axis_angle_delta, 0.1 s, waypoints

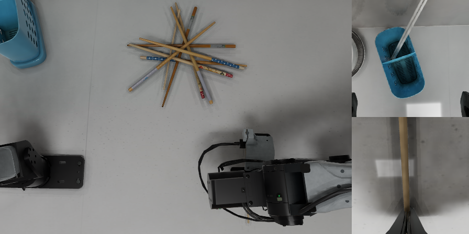R -19 -142 15, -1 0 -100, 0 -100 0, 3. L 278 353 294, 45 -2 -89, -2 -100 1, 98. Camera -2 6 712, 18 1 -98, 2 -100 -1

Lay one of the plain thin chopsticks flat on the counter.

right position: 0.0 0.0 0.0; rotation: 0.88 -0.47 -0.07 0.3; gripper: 1.8
left position: 0.0 0.0 0.0
